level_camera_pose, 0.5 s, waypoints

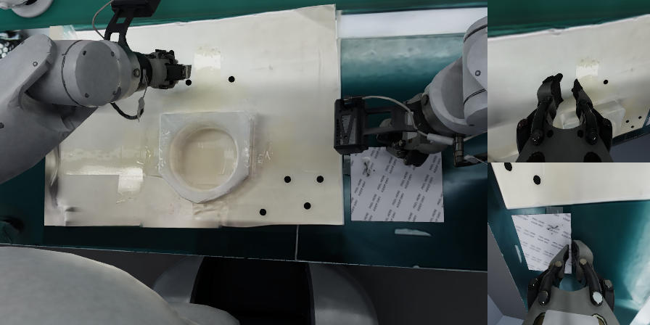R 77 710 136, -35 93 -10, 4 13 99, 5. L -254 708 275, 24 91 33, 97 -19 -16, 18. Camera 721, -20 97 16, 98 20 0
R519677284465593490504513599005 L436677319524591533597481484018

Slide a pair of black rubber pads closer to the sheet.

R518678272466593488503514599005 L450677316524592532597481484018
